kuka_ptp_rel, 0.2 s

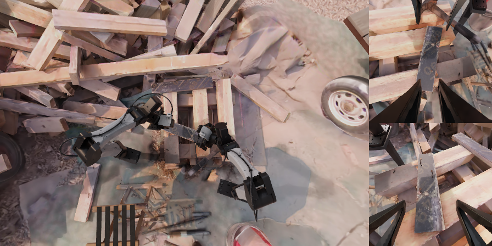R joints 38 92 43 -4 -32 -34, 234 -50 80, 8 74 -67, 99 -11 0, 98. L joints -28 79 52 -40 30 47, 224 134 129, 6 -60 -80, -99 -14 3, 33. Camera 50 -18 1168, 20 6 -98, 31 -95 0

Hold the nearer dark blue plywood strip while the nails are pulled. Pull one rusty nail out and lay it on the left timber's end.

R: PTP_REL {A1 -0.03, A2 -0.09, A3 -0.04, A4 0.12, A5 -0.03, A6 0.15}
L: PTP_REL {A1 -0.35, A2 1.92, A3 -0.31, A4 1.25, A5 0.91, A6 1.99}
L: GRIP(32.0)
